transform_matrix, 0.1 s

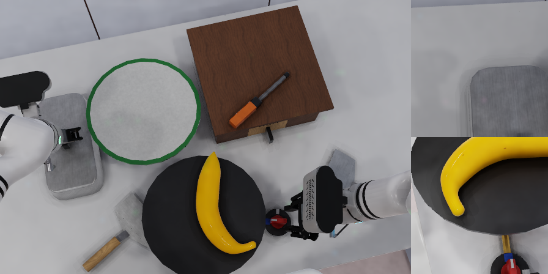R 233 -170 72, 14 42 -90, 95 -31 0, 32. L 498 215 66, 32 -1 -95, -3 -100 0, 12. Camera 109 27 1024, 32 -8 -94, -25 -97 0
right matrix: 0.277 0.950 0.142 0.233 0.852 -0.311 0.421 -0.170 0.445 0.005 -0.896 0.072; gripper: 0.032
left matrix: 0.947 -0.027 0.320 0.498 -0.025 -1.000 -0.011 0.215 0.320 0.003 -0.947 0.066; gripper: 0.012

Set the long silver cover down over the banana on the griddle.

right matrix: 0.277 0.950 0.142 0.233 0.852 -0.311 0.421 -0.170 0.444 0.004 -0.896 0.072
left matrix: 0.963 -0.017 0.268 0.481 -0.016 -1.000 -0.005 0.216 0.268 0.000 -0.963 0.064; gripper: 0.000
